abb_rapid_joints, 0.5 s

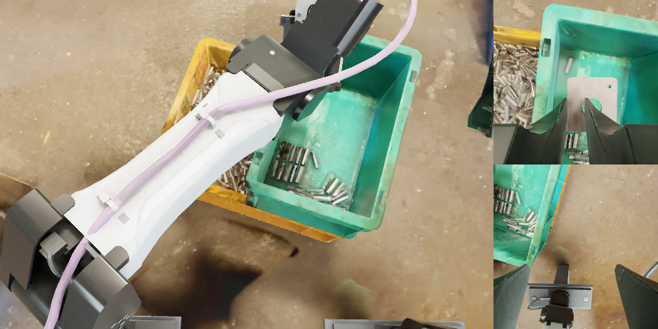R joints -11 86 111 -88 -6 -11, 275 -273 511, 46 2 -89, 2 -100 -1, 87. L joints -41 112 99 -33 -17 -27, 411 -83 369, 68 -22 -70, -18 -98 13, 17. Camera 104 8 907, 27 1 -96, 2 -100 -1
T_ROB_R: MoveAbsJ [-10.9,86.3,111.3,-88.2,-5.9,-10.7], vmax, fine, tool0;
T_ROB_R: g_MoveTo 87.0;
T_ROB_L: MoveAbsJ [-41.0,112.4,98.6,-32.9,-16.5,-27.1], vmax, fine, tool0;
T_ROB_L: g_MoveTo 17.2;

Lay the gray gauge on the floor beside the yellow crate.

T_ROB_L: MoveAbsJ [-18.8,101.7,84.8,-29.1,8.3,-9.5], vmax, fine, tool0;
T_ROB_L: g_MoveTo 0.0;
